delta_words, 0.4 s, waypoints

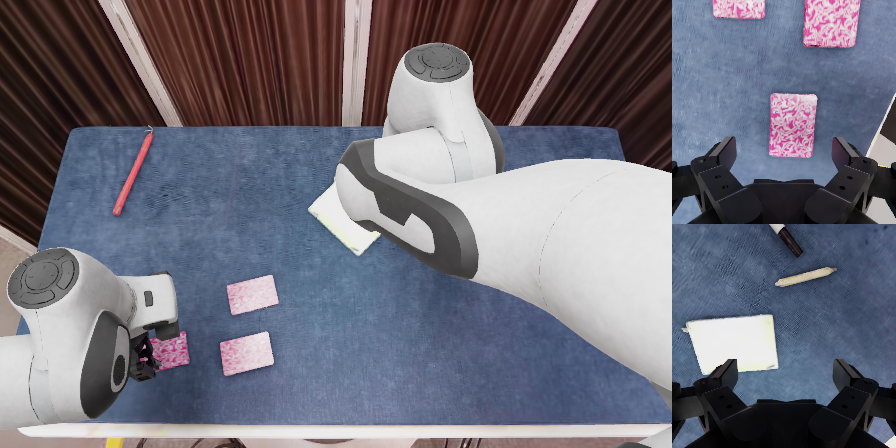R 108 724 357, 0 100 -2, 64 -1 -77, 85. L -298 799 150, -1 100 0, 27 1 -96, 84. Camera 884, 1 91 40, 100 -1 0

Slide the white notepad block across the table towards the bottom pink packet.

R left 39 down 46 away 68 ccw 10 L left 4 up 6 near 11 cw 1 tipright 1 open 1
